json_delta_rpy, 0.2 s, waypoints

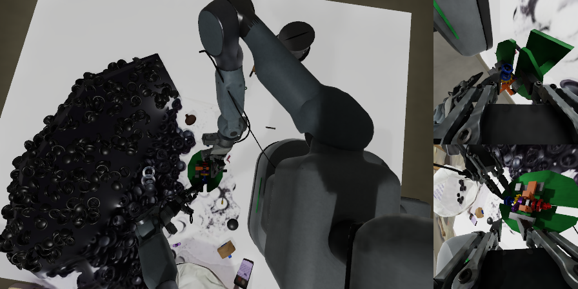R 256 -72 212, 11 63 -77, 37 -74 -56, 34. L 311 -3 168, -56 -64 -52, 61 11 -79, 40. Camera 246 -89 1187, 2 -12 -99, -99 -16 0

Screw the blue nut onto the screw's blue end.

{"right": {"position": {"x": -0.3, "y": -0.2, "z": -0.1}, "rotation": {"roll": 0.0, "pitch": -0.1, "yaw": 0.0}, "grip": 0.34}, "left": {"position": {"x": -7.6, "y": -3.2, "z": 12.3}, "rotation": {"roll": -1.1, "pitch": -8.8, "yaw": 1.1}, "grip": 0.41}}
